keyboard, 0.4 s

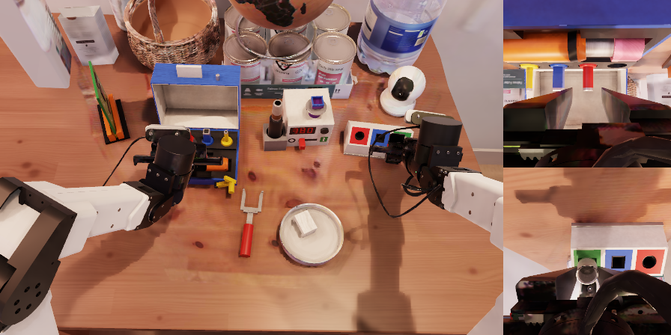R 327 703 460, 10 65 75, -99 0 14, 26. L -130 706 458, 3 50 86, -100 0 4, 34. Camera 778, 1 87 49, 100 -1 0

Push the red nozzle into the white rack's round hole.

R> f3 w4 x11 L> x1
